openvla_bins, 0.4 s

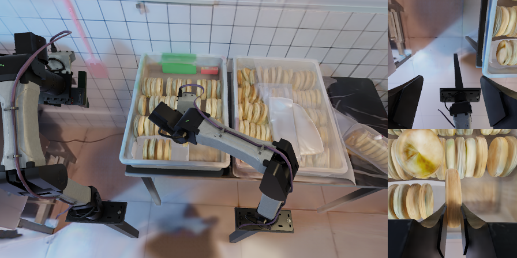R -30 8 841, 4 -21 98, 100 6 -3, 17. L -386 -83 745, 1 4 100, 100 5 -2, 87. Camera 922, 2 -51 -86

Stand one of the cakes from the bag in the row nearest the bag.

161 117 131 126 128 127 43 128 128 128 128 128 128 255
